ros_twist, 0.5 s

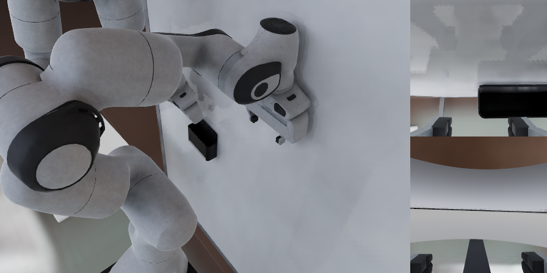R 337 -257 496, 4 -1 -100, -3 -100 1, 78. L 362 112 265, 29 -4 -95, -9 -100 2, 48. Camera -191 -673 1172, 43 53 -73, 78 -63 0

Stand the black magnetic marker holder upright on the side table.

right_twist: {linear: {x: 0.000, y: 0.000, z: 0.000}, angular: {x: 0.00, y: 0.00, z: 0.00}}
right_gripper: {position: 0.078}
left_twist: {linear: {x: 0.001, y: 0.000, z: -0.005}, angular: {x: 0.02, y: 0.01, z: 0.02}}
left_gripper: {position: 0.048}
